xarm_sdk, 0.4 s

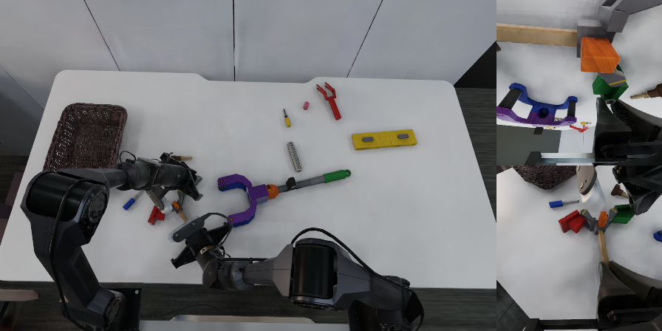R 184 138 26, 57 38 -73, 58 -82 2, 9. L 343 145 37, 30 -39 -87, 77 64 -2, 17. Camera -9 15 903, 41 -3 -91, -1 -100 3
right.set_servo_cartesian([184.1, 138.4, 25.8, 178.7, -43.2, 36.1])
right.set_gripper_position(81)
left.set_servo_cartesian([342.6, 144.8, 37.4, -178.5, 29.9, 130.7])
left.set_gripper_position(150)

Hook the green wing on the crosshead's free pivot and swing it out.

right.set_servo_cartesian([184.0, 137.8, 25.4, 178.6, -43.1, 36.2])
right.set_gripper_position(0)
left.set_servo_cartesian([342.5, 144.8, 37.4, -178.6, 29.8, 130.6])
left.set_gripper_position(283)
